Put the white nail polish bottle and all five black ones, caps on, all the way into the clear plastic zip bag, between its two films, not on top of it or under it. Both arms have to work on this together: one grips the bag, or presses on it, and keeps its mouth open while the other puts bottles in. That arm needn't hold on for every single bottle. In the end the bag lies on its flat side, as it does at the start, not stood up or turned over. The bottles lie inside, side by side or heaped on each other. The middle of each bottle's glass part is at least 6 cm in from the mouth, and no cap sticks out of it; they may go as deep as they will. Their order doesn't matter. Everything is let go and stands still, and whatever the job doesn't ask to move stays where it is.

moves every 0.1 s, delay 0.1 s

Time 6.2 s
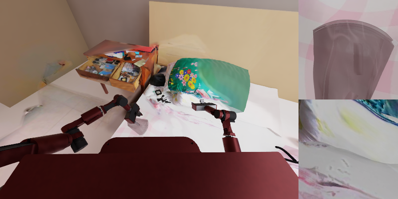C551 R605687391502564577600496501092e610654257 L476703356546588490479501402092e393632302 E500550

hold
hold
hold
L499505499500500503486
L498511497501500506486
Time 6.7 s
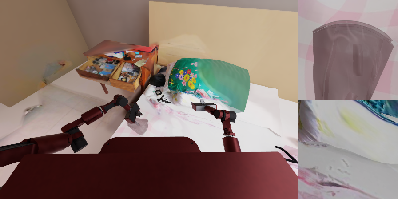C551 R605687391502564577600496501092e610654257 L475704356546588490478501402087e393632302 E500550

L499513496502500507481
L498513496502500507484
L498514496502500507481
L498514496501500508484e516507493
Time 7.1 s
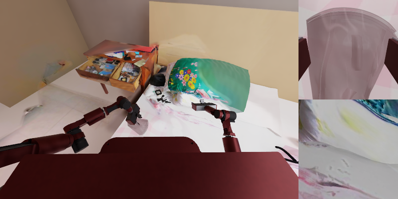C551 R605687391502564577600496501092e610654257 L474708356536593493479501402060e396632302 E500550

L498513496501500507481e518508491
L500513495501500506484
L499512496501500505490
L499512498501500504493
